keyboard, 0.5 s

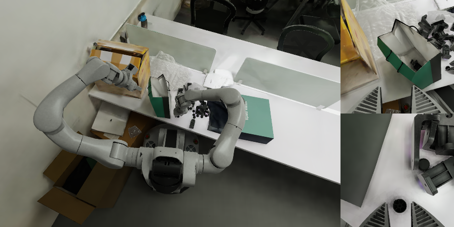R 88 1286 641, -5 98 17, 96 0 28, 34. L -191 928 662, 21 89 41, 82 6 -57, 45. Camera 1317, 2 89 46, 100 -2 0

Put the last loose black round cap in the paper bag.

R> f8 w1
